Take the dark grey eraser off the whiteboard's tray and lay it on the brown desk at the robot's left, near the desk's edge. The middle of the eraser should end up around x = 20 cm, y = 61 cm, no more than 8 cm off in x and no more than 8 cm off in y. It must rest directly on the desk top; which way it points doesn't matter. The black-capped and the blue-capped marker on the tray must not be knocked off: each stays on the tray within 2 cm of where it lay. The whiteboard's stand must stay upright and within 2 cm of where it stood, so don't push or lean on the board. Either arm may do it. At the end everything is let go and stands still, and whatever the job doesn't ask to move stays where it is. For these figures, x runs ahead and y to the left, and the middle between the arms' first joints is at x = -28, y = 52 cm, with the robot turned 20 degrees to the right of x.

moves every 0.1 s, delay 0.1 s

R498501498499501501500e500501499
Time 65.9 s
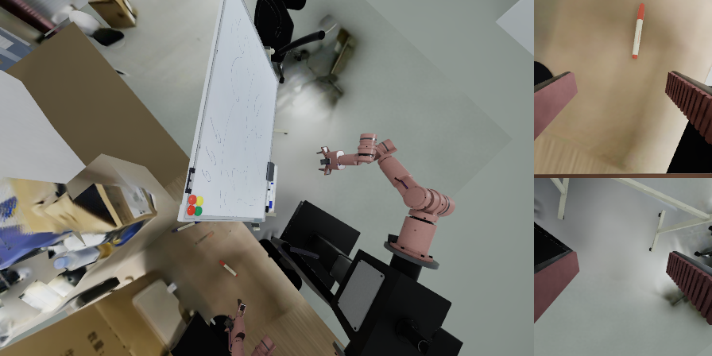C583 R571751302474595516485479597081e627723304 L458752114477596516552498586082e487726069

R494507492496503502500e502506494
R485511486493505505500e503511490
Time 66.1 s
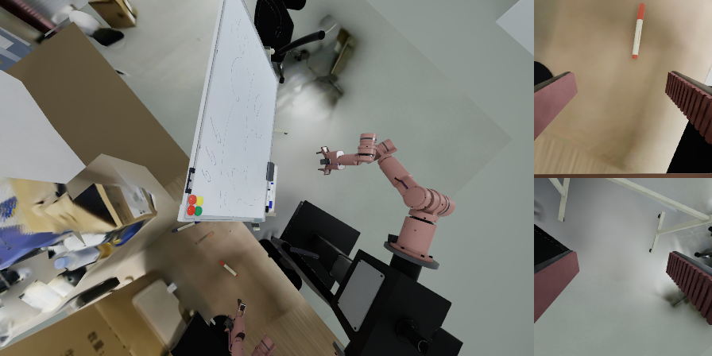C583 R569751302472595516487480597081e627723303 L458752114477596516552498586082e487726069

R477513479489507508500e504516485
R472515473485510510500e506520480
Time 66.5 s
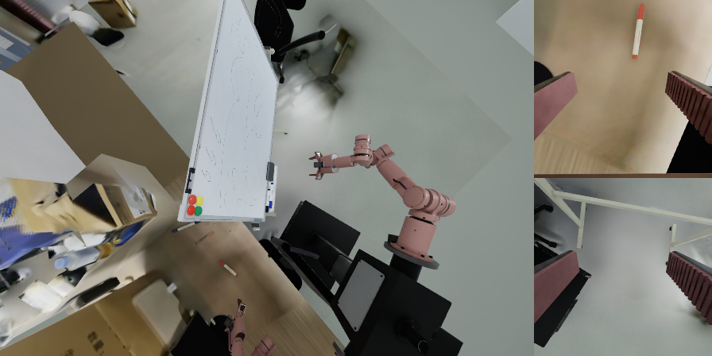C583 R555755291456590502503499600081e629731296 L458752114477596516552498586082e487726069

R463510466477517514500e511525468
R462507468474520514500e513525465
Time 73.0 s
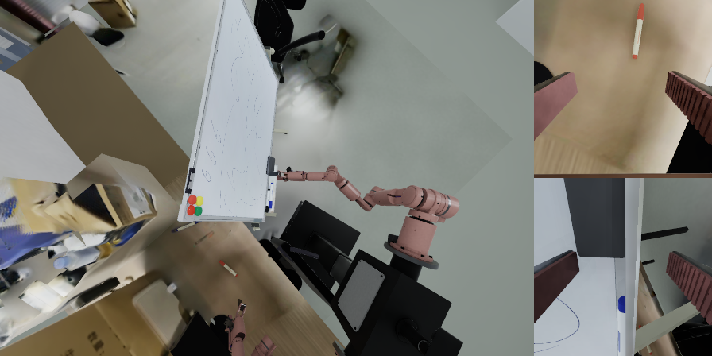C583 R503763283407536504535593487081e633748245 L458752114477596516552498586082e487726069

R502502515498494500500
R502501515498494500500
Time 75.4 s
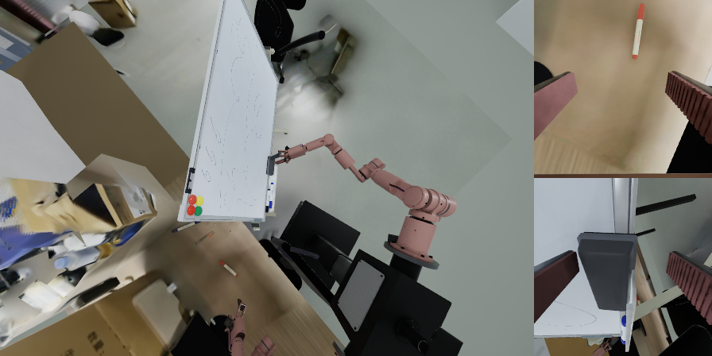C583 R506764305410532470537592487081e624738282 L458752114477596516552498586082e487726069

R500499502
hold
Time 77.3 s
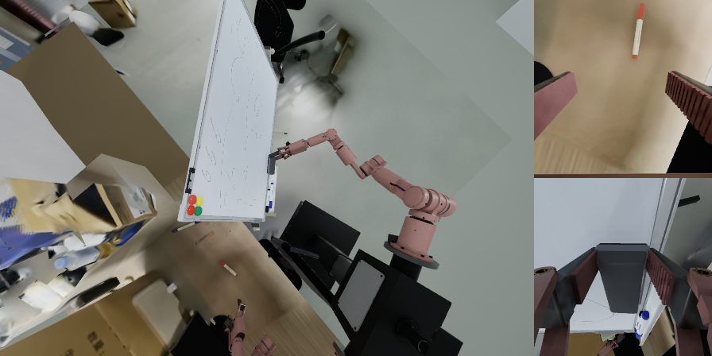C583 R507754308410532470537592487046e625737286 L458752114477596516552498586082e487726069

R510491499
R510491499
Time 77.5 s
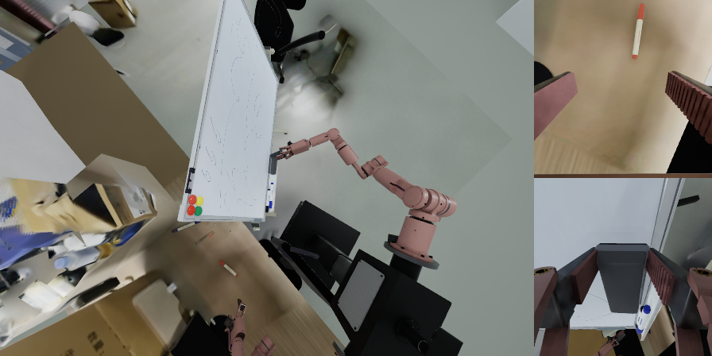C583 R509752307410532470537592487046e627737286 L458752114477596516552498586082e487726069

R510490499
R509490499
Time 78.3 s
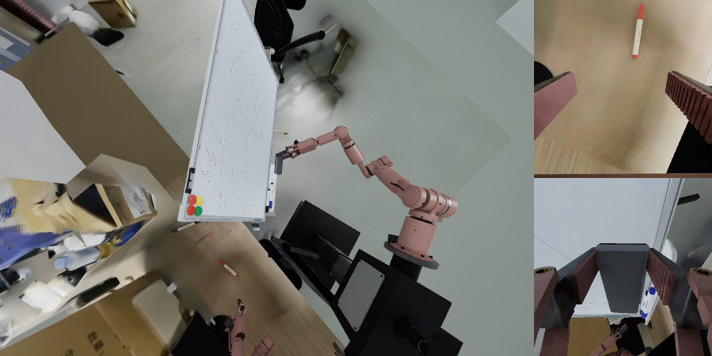C583 R516744307410532470536592487046e633738287 L458752114477596516552498586082e487726069

R510490498
R510490499
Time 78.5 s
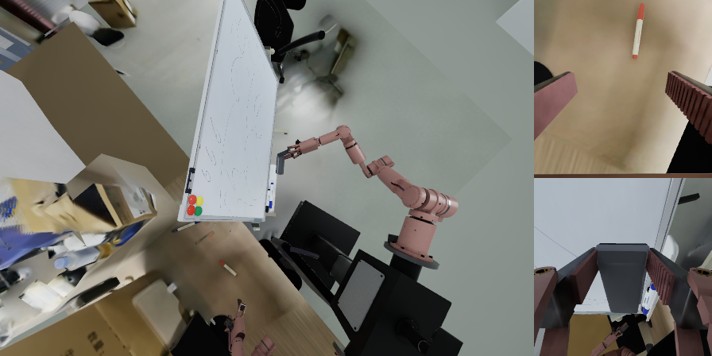C583 R519741306410532470536592487046e635738287 L458752114477596516552498586082e487726069

R509491499
R509491499
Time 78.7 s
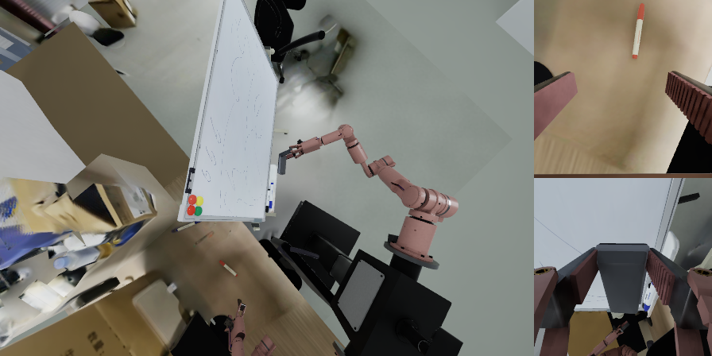C583 R521739306410532470536592487046e636739288 L458752114477596516552498586082e487726069

R510490499
R510490499
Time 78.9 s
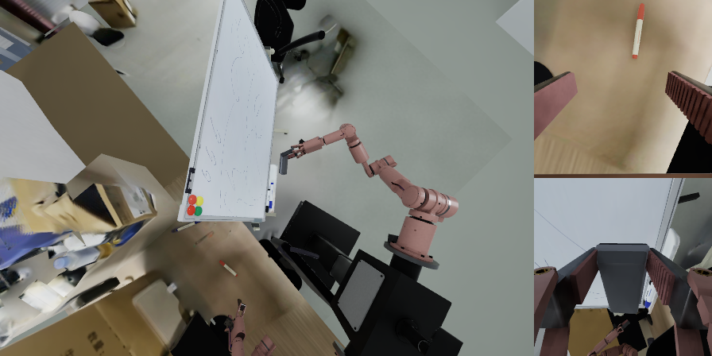C583 R523737306410531470536592487046e638739288 L458752114477596516552498586082e487726069

R510490499
R508491499
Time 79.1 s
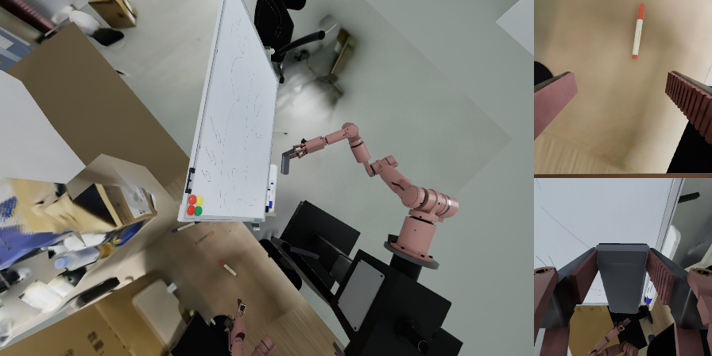C583 R525735305410531470536592487046e639739289 L458752114477596516552498586082e487726069

R504496499
hold
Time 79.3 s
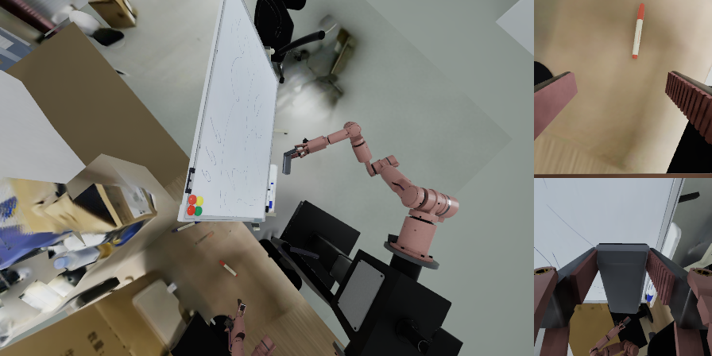C583 R526734305410532470536592487046e640738289 L458752114477596516552498586082e487726069

hold
hold
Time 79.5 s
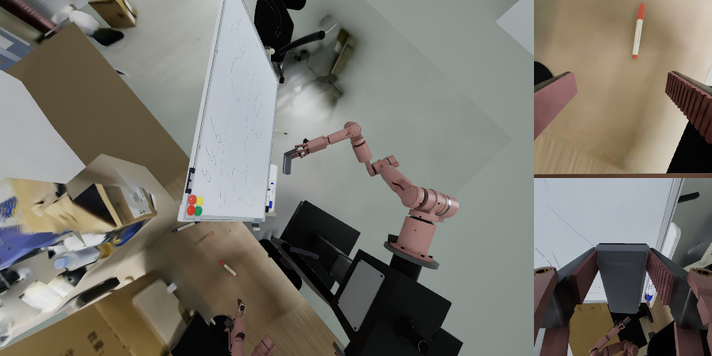C583 R526734305410532470536592487046e640738289 L458752114477596516552498586082e487726069

R498499498499500500490e498500500
R492498492496499499490e492499499
R485497482492498498490e484498498
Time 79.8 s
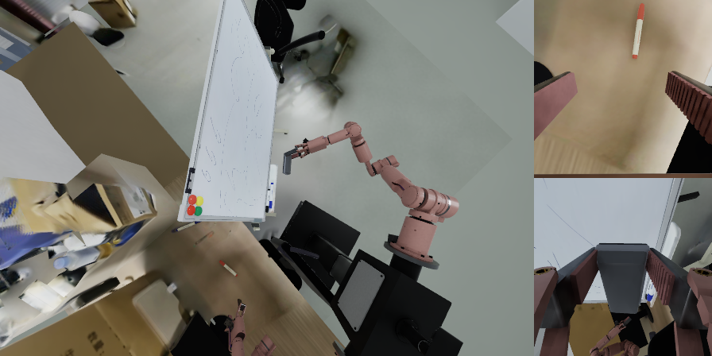C583 R525734305410532470537592486046e639738289 L458752114477596516552498586082e487726069

R477494472489496497490e477497497
R471491462487494496490e470495496
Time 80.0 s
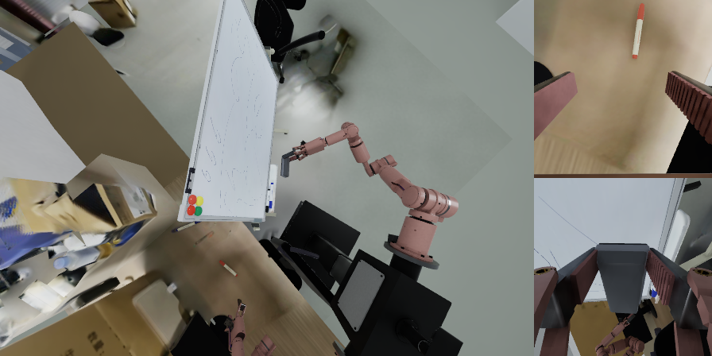C583 R522733300411532466539590481046e635738289 L458752114477596516552498586082e487726069

R467487452485493495490e464492494
R464483442484491494490e459489492
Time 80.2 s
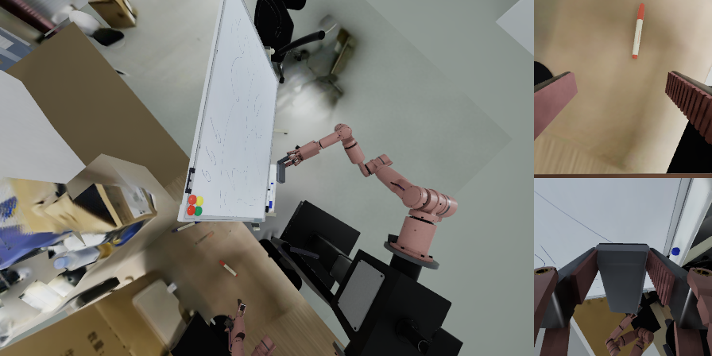C583 R514730288415531456545584471046e626736288 L458752114477596516552498586082e487726069

R464479433485489492490e454484491
R467475425486488489490e452479490
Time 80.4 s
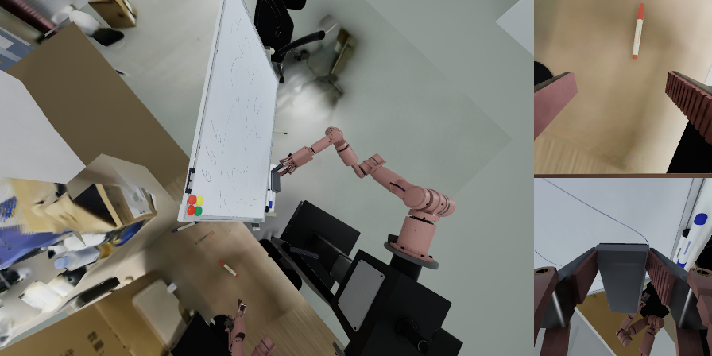C583 R506727274421530446553577465046e617732286 L458752114477596516552498586082e487726069

R471472418489487487490e450473488
R477471414492487485490e450467486
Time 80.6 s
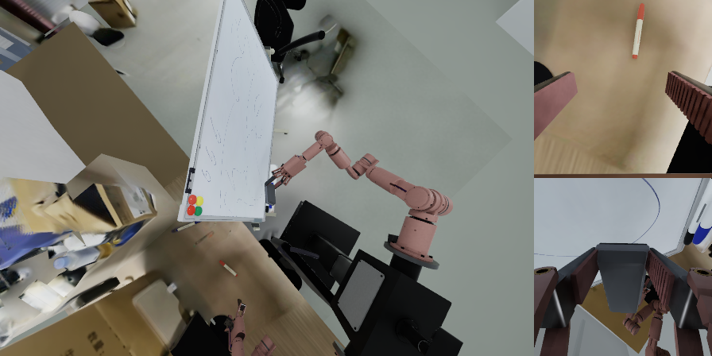C583 R500721257430533436564568464046e607727283 L458752114477596516552498586082e487726069

R485470413495487484490e452462485
R493472415500487483490e454457483
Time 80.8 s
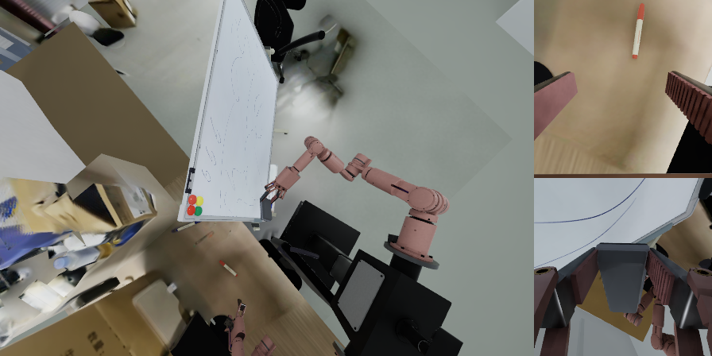C583 R497716238441538428576557468045e596719280 L458752114477596516552498586082e487726069

R501477420505489482490e458452481
R507481428509493483490e463450479
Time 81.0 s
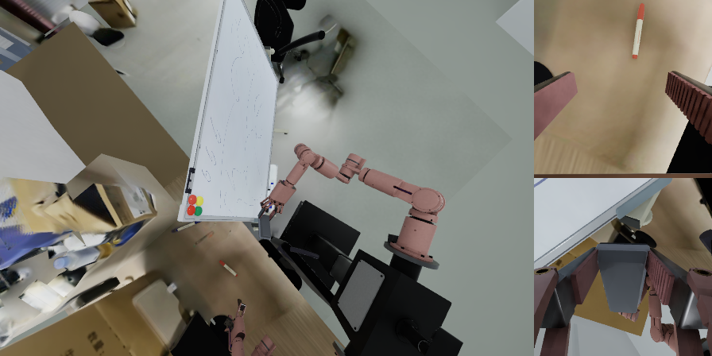C583 R497712225450545426583548474045e589712277 L458752114477596516552498586082e487726069

R511486439513496484490e469448478
R512490452517499485490e474445477
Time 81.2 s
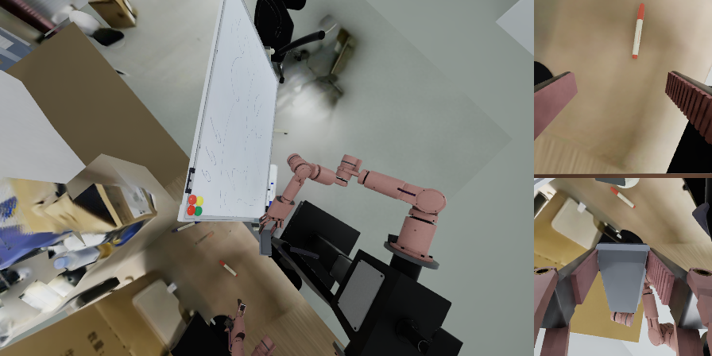C583 R499709210460557428590538480045e582701272 L458752114477596516552498586082e487726069

R512492465519503488490e479445476
R510493478520506491490e486449476
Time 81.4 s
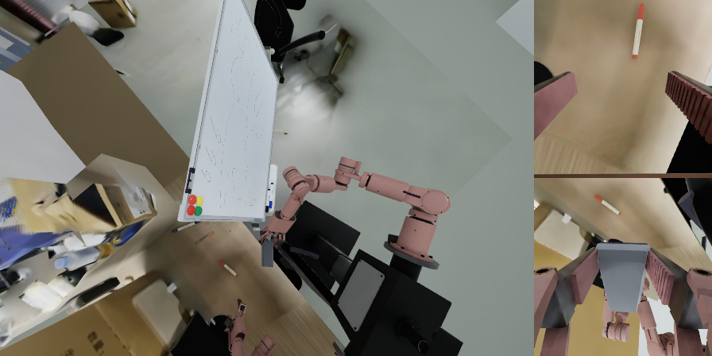C583 R502707199468572439595528484045e576687266 L458752114477596516552498586082e487726069

R508494489521508494490e490451476
R505492498520511496490e495454478
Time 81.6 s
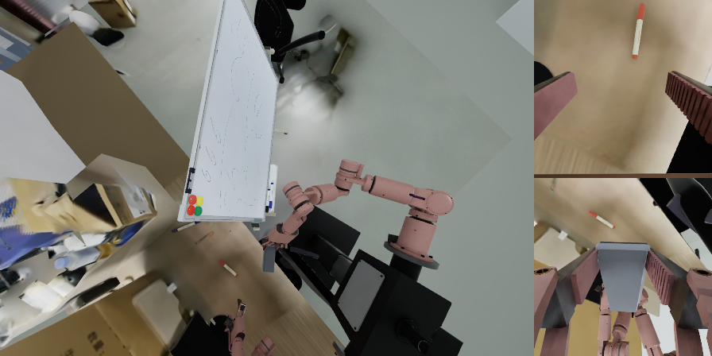C583 R503707197469580449595526483045e574679262 L458752114477596516552498586082e487726069

R502491505519512499490e498459479
R500489510517512501490e501464482
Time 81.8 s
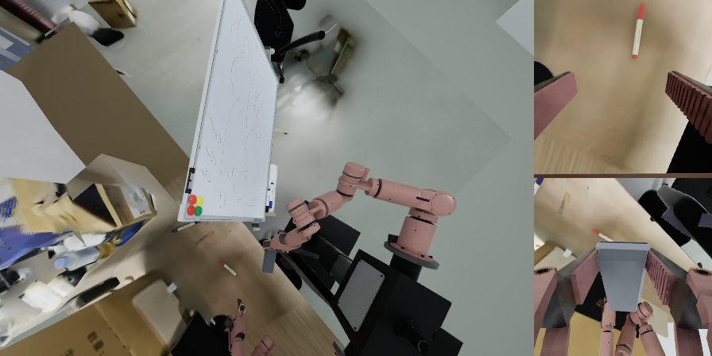C583 R504706197467588464594526478045e574670258 L458752114477596516552498586082e487726069

R499487512514511502490e502470484
R498488511511509503490e503477487
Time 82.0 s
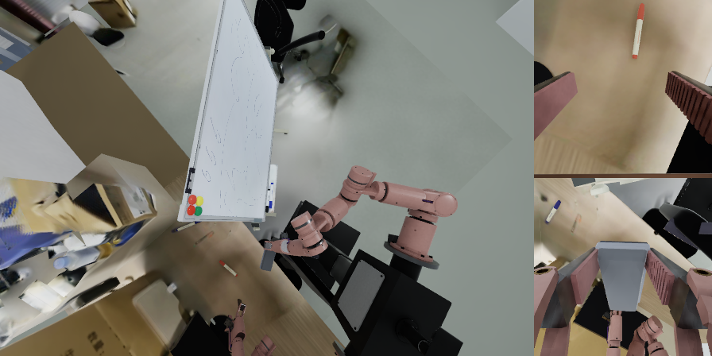C583 R504703199464591478591530473045e574663254 L458752114477596516552498586082e487726069

R498491508508507503490e503484491
R499494505505504502490e502490494
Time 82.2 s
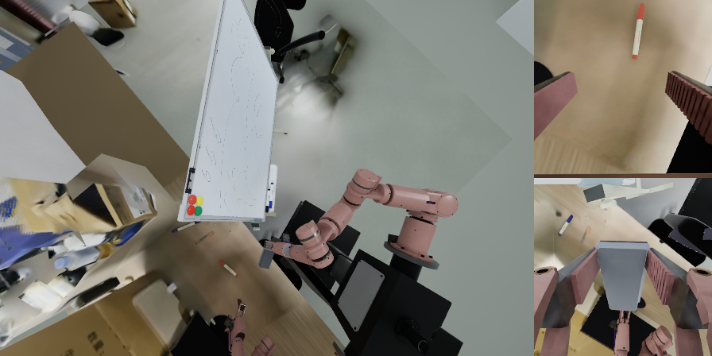C583 R504701202460591489588534468045e574658251 L458752114477596516552498586082e487726069

R500497502e501496497
hold
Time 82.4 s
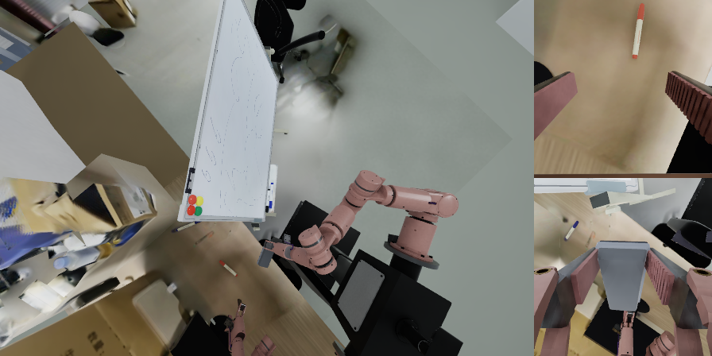C583 R504700202460591490588535468045e575657251 L458752114477596516552498586082e487726069

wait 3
L500495511502505501500e497497503
L501480541506518505500e490489512
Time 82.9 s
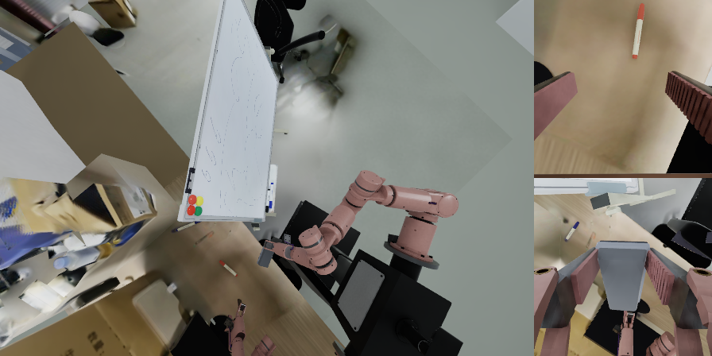C583 R504700202460591491588536468045e575657251 L458751116477596518554497584082e486725070

L508459575511533509500e481477522
L521439597515545514500e475466529
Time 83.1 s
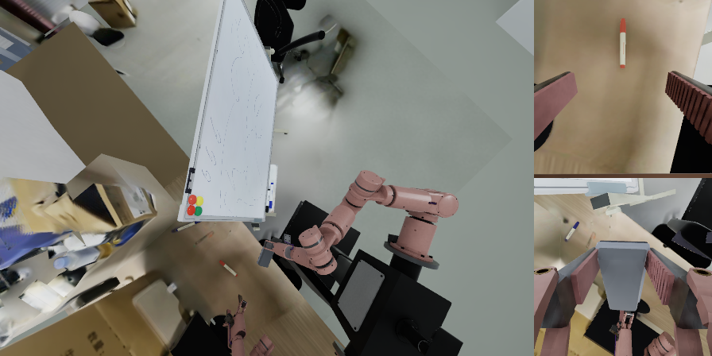C583 R504700202460591491588536468045e575657251 L459746127476593528568495574082e484723073

L538425602516551518500e474457532
L556420593515553520500e475450532
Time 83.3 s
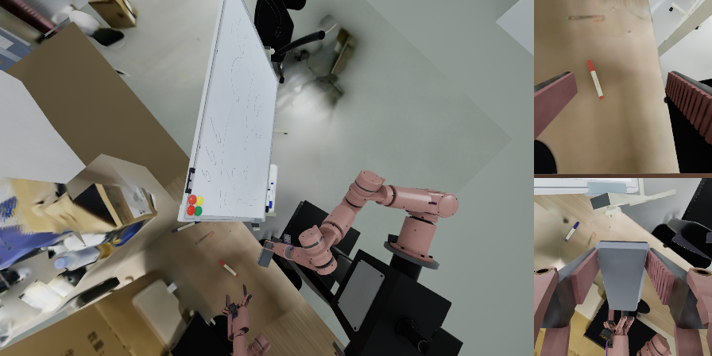C583 R504700202460591491588536468045e575657251 L465732149479586547590498544082e478715079

L567423575514550521500e480449529
L568435554512543519500e485453523
